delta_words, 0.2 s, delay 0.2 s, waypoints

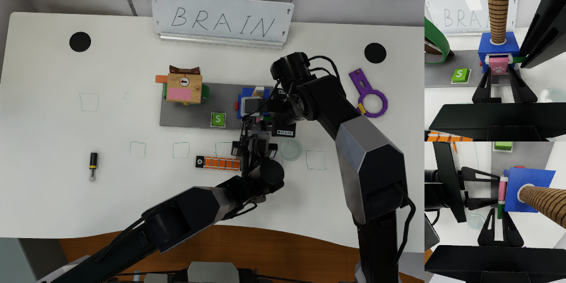R 142 875 204, -24 97 4, 6 -3 100, 19. L 104 911 201, 5 30 95, 100 2 -6, 38. Camera 951, 0 99 17, 100 0 0

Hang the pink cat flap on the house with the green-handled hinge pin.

R right 9 down 1 away 3 cw 1 tipright 1 close 1 L left 2 down 1 away 1 tipaway 0 close 1
